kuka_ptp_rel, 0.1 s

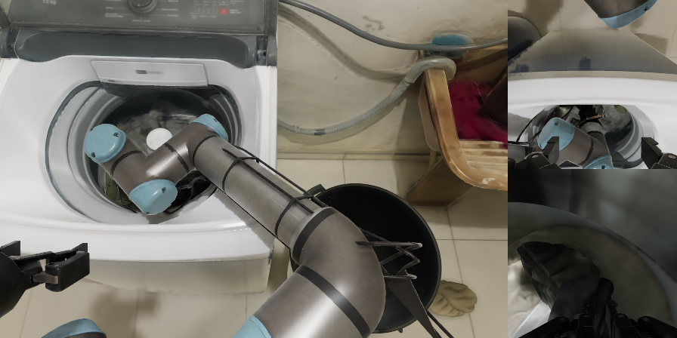R joints 135 -38 59 -107 -98 -12, 491 317 681, 6 -15 -99, -84 53 -13, 16. L joints 46 -149 113 -76 -71 -40, 255 358 1079, 48 0 -88, 2 100 1, 88. Camera 158 79 1575, 41 0 -91, 2 -100 0

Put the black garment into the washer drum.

R: PTP_REL {A1 0.01, A2 0.00, A3 0.02, A4 -0.07, A5 0.00, A6 0.00}
R: GRIP(24.9)
